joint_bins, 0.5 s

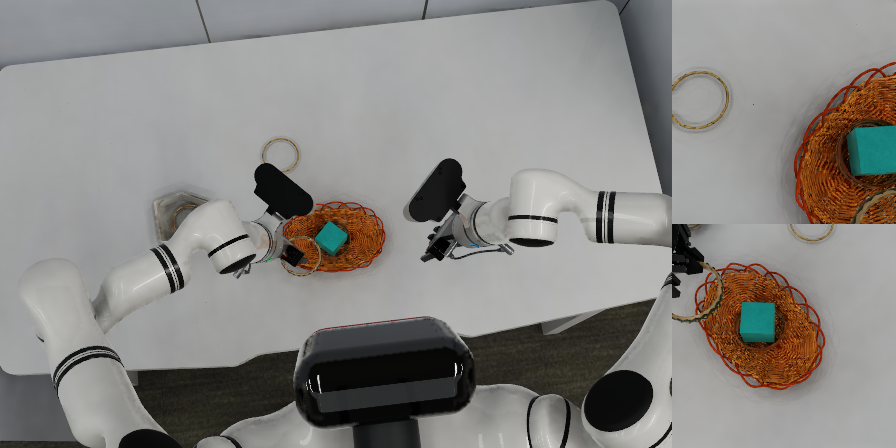R joints 51 69 -151 -108 61 55 31, 310 -146 163, 20 20 -96, 72 -69 1, 8. L joints -52 -93 145 86 -52 -59 -23, 342 94 98, 21 -19 -96, -71 -71 -1, 5. Camera 17 49 1366, 27 -3 -96, -12 -99 0

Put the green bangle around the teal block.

128 128 128 128 128 128 128 30 116 110 130 109 139 126 120 0
